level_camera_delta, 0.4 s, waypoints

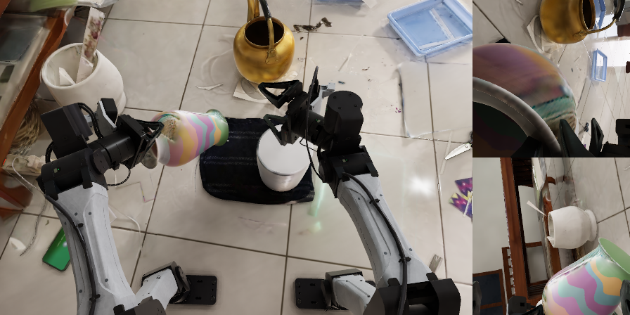R 29 567 377, -75 18 64, 10 98 -15, 98. L -213 565 323, 48 55 68, 51 -81 29, 11. Camera 861, -6 91 40, 100 7 0

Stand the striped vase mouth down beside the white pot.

R500501500500500500500 L536470503522500458489
